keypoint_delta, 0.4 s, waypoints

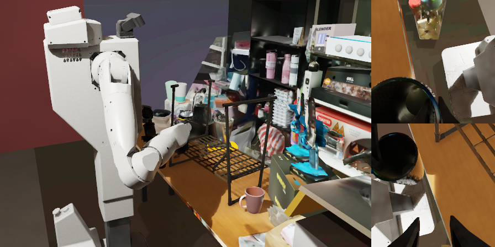R -52 749 1628, -17 81 57, 99 12 11, 34. L -165 783 1705, 20 82 -54, -97 9 -21, 10. Camera 946, 0 34 94, 100 0 0

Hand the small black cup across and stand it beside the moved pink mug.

R482492586480503478485501500 L500499499512498502493499498
